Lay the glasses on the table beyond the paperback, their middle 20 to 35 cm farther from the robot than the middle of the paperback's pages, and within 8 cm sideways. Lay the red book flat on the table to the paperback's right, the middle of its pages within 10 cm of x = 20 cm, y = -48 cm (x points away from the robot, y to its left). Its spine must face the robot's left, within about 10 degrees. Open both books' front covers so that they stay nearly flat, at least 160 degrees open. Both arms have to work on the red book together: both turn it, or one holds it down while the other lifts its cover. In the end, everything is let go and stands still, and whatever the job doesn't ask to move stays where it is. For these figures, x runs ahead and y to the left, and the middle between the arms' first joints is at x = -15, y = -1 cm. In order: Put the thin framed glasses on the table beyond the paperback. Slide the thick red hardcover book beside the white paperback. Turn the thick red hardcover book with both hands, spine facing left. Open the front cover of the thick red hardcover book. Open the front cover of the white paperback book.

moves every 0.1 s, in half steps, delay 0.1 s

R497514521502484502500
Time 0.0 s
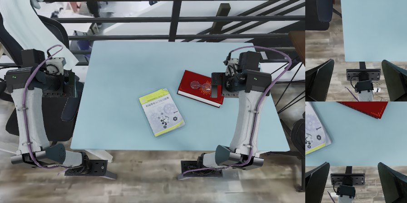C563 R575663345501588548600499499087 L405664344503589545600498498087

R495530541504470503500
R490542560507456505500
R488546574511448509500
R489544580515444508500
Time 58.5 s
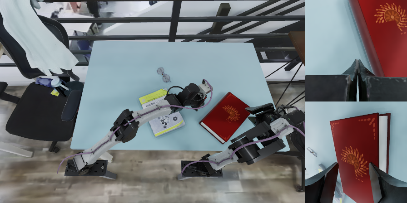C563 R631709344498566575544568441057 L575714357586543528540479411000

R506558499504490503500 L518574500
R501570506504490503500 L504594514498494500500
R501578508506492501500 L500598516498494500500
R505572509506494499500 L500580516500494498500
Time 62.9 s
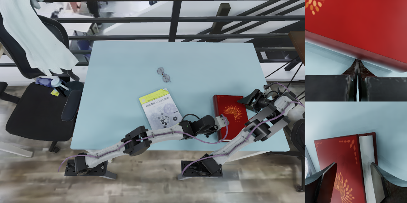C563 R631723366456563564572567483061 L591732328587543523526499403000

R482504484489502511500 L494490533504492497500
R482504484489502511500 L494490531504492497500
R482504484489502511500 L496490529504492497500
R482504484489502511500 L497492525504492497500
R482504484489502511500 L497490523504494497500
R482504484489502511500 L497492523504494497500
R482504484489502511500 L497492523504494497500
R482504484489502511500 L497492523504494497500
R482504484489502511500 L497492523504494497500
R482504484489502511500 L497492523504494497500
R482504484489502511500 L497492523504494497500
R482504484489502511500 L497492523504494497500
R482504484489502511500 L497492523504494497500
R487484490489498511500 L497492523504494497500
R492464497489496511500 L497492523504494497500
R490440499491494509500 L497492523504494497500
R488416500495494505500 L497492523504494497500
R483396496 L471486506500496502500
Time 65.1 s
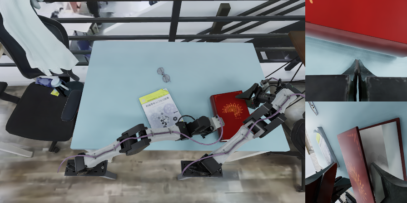C563 R621712367442561554560577478061 L585733327587543523526499404000

R472364500515498448500 L408380476499502506500
R473384496516496437500 L421370484
R485418494513496434500 L426386490
R520454499514500438500 L434434489497502510500
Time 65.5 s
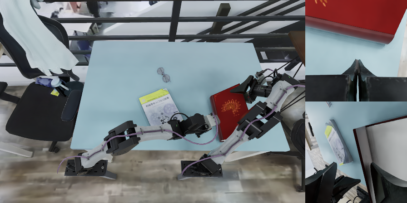C563 R606695365442564550564574480061 L575716325588541524527499404000

R538470509517500431500 L421458486494500515500
R542476511518500427500 L411468484492498519500
R534472512520498423500 L395462484491498521500
R543462518527500428500 L411458486492498519500
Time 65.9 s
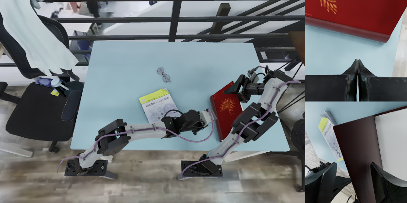C563 R597693362446573542572566479061 L568707326588539525528499404000

R547462522528500426500 L404464489489492520500
R552468523528500426500 L391484488485490524500
R546472526528500424500 L373502487482486531500
R555468531531500429500 L388508491484486528500
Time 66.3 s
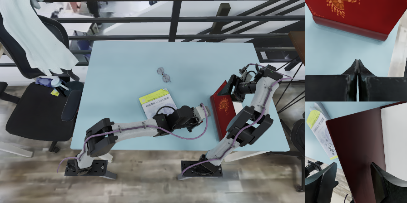C563 R589693360454581537582555482061 L559698327588538528531497405000

R559466534535502429500 L386504493484484528500
R559468536537502427500 L378506494484480528500
R551468538536500425500 L364510494482476531500
R558460545537502430500 L378512494484480528500
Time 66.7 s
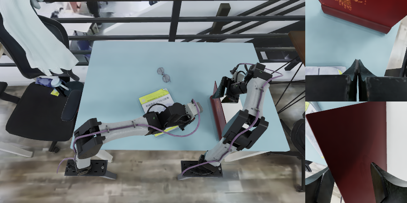C563 R583695357463587532589543487061 L549694328585542531537493407000

R563460548541504430500 L378510496484478528500
R565466548541506428500 L372516495484478530500
R554468545541504426500 L358520495480476533500
R562460554544504434500 L376522492482480531500
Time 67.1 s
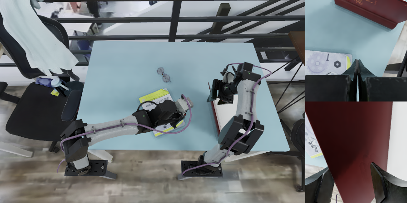C563 R577697354474592528595529493061 L537690330581545537545490411000

R564460558546506433500 L376518490482478531500
R562464558546508433500 L369524487482478533500
R554468553545508429500 L355526487480476535500
R559460561548510437500 L369526487482480533500
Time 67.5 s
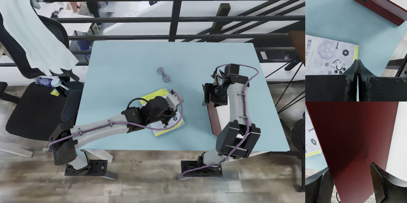C563 R572701351486596525599515499061 L526686332577549542554488416000

R559458565548512439500 L369524487480478531500
R556460569548512437500 L365528484478478533500
R545466567544512436500 L352532481476476535500
R548460570545512444500 L370532477480480533500
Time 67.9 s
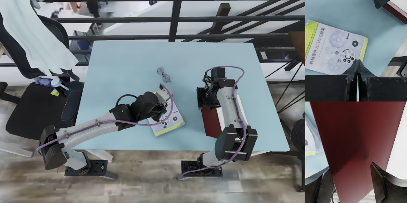C563 R568706348500597522600499504061 L515683335571552547562486422000

R546462575545516446500 L370530475478480531500
R540470575543516446500 L365532474476480533500
R528482573539516444500 L352532477474478534500
R532480576540516452500 L369532471478482531500
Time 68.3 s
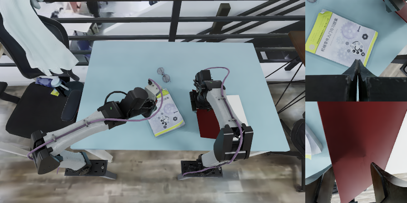C563 R564709346515597520598483508061 L503680337565556551569485429000

R530496575541516456500 L370528465476482531500
R528510573541516458500 L370530463474482532500
R517524570541514456500 L356528467472480532500
R520512576543512462500 L376524464475484527500
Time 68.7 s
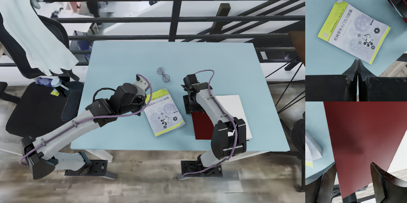C563 R560716344528594516595470509061 L490679340557561555577485437000

R517504582549512471500 L379514458475486526500
R512500589554512479500 L379508456475486526500
R502508589552510481500 L367504459473482526500
R506502588550508483500 L387506453475488524500
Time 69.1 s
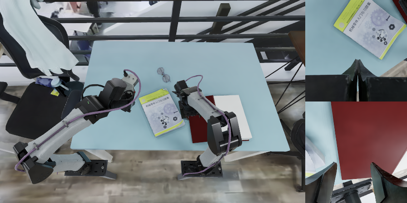C563 R557724341537592514592461509061 L477677343547566559584486448000

R504478592550510493500 L388506444473492522500
R505452596553510501500 L385510443471492522500
R495440598552510509500 L374506444471490524500
R493440598552510509500 L397508439473494522500
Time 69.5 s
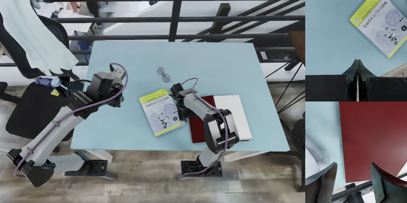C563 R555727340539591514591459509060 L463674346539569561590486459000

R495424596551508519500 L402508432473496522500
R500412593550508526500 L398508431468496520500
R506400588549508532500 L382506435468492520500
R514404587550508526500 L404508432470496518500
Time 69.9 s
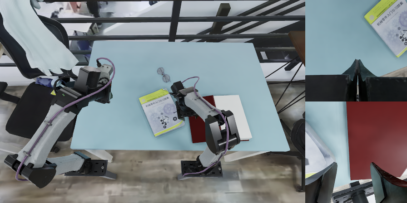C563 R552724342531594514595468506060 L450671349530572562594488468000

R521414582547506522500 L412514427466498519500
R526426573543502522500 L412514427464498517500
R532430572542502525500 L400510431462492517500
R532432576545502518500 L420520432462496515500
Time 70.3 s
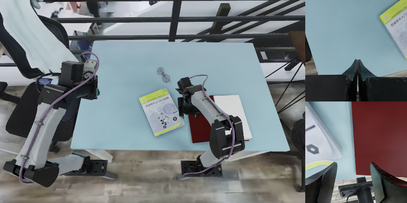C563 R551719342516598514599484501060 L436666350522574564597491478000

R534438572545500518500 L430526427459498513500
R534444570545498520500 L428524427457498512500
R539448567544500524500 L414516431457492512500
R539452567545500516500 L436518428461496509500
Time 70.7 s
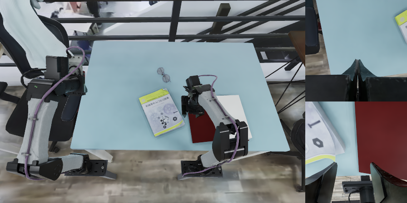C563 R551716341501599514600499499060 L423664352512577562599494488000

R539458565545498516500 L441522423459498508500
R539462565545498516500 L439520423458498506500
R545464565547500518500 L426514429458492506500
R544462571548500512500 L450518428460496503500
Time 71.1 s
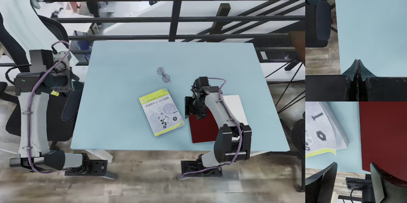C563 R552716339486598511599514496060 L409661353503580560600498497000

R545466569551498517500 L485526421462504499500
R549470568552496525500 L511530418463510497500
R557476563551498534500 L517528419465510495500
R557480563553496535500 L520526423467510494500
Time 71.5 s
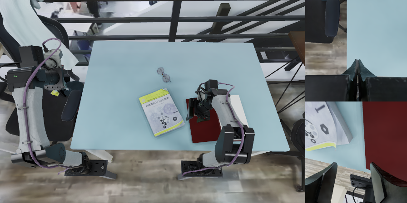C563 R553716336468594510594533493060 L403661354499582558600500501000

R554484559551494536500 L520526425467508494500
R554494553549492534500 L518526425467508494500
R550504544543492535500 L519526429469506494500
R549510532541492533500 L516522437473506496500
